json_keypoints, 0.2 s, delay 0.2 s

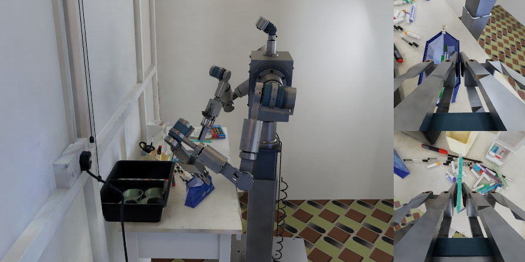R 331 -75 138, 34 31 -89, 56 -82 -7, 9. L 255 306 84, -31 -59 -74, -93 37 9, 3. Camera 83 1828 880, 13 -93 -34, -99 -14 0
{"right": {"points": [290.2, -112.6, 245.0, 322.6, -63.4, 139.4, 339.0, -87.6, 137.2]}, "left": {"points": [292.0, 377.5, 173.1, 244.4, 310.4, 84.9, 266.0, 301.8, 82.9]}}

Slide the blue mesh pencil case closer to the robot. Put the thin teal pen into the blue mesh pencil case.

{"right": {"points": [251.2, -21.3, 254.9, 282.9, 41.4, 157.2, 298.2, 28.6, 155.9]}, "left": {"points": [288.3, 370.3, 172.5, 233.7, 305.6, 85.1, 270.9, 291.2, 81.7]}}
